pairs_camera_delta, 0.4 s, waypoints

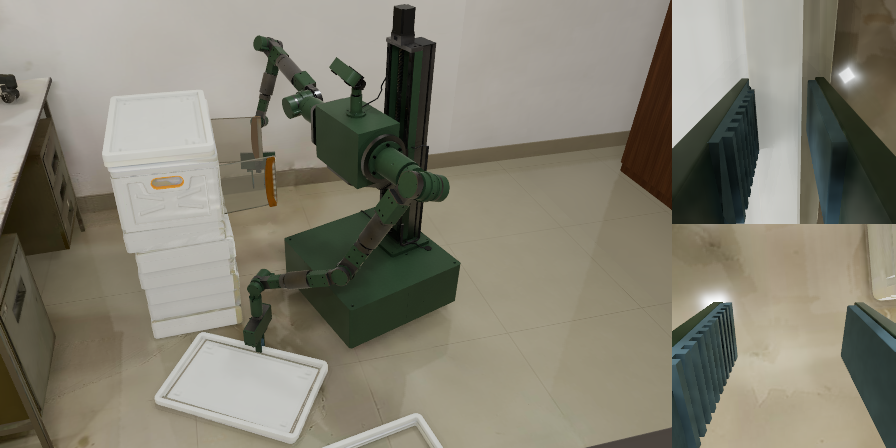R -347 -175 2676, 2 97 24, -99 5 -14, 45. L -284 459 2212, 0 82 57, 30 -54 79, 19. Base. Head -9 49. Camera 1666, 0 -83 -56

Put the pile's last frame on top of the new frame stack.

R: position x=+0 y=+0 z=+0 rotation rx=-0.1 ry=-0.1 rz=+0.0 grip=-1 | L: position x=-1 y=-18 z=-10 rotation rx=+0.3 ry=-0.1 rz=-0.1 grip=-19 | base forward=+0 left=+0 turn_left=+0.0
